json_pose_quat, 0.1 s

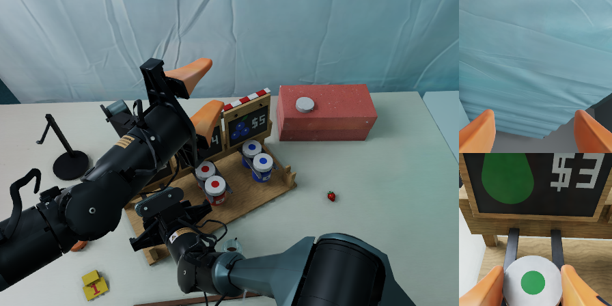R 327 80 102, 77 40 -50, 47 -88 0, 46. L 337 -33 426, 80 -60 2, 14 22 97, 63. Camera -13 -46 746, 59 -3 -80, -5 -100 0
{"right": {"position": [0.327, 0.080, 0.102], "rotation": [0.120, -0.840, -0.209, -0.487], "gripper": 0.046}, "left": {"position": [0.337, -0.033, 0.426], "rotation": [0.675, 0.579, 0.392, 0.235], "gripper": 0.063}}

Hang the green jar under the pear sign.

{"right": {"position": [0.334, 0.083, 0.099], "rotation": [0.117, -0.840, -0.208, -0.487], "gripper": 0.000}, "left": {"rotation": [0.675, 0.579, 0.393, 0.236]}}
